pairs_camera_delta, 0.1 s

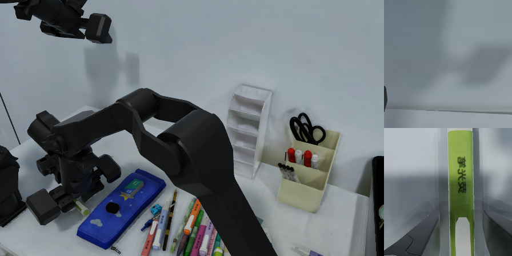R -254 167 685, -25 65 72, 67 -42 61, 25. L -249 -230 782, 36 14 92, 89 23 -39, 86. Camera 536, 0 -83 -56

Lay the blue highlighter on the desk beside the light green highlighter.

R: position x=+1 y=-3 z=-3 rotation rx=-0.1 ry=+0.2 rz=+0.2 grip=+1 | L: position x=+0 y=+0 z=+0 rotation rx=+0.1 ry=-0.1 rz=-0.1
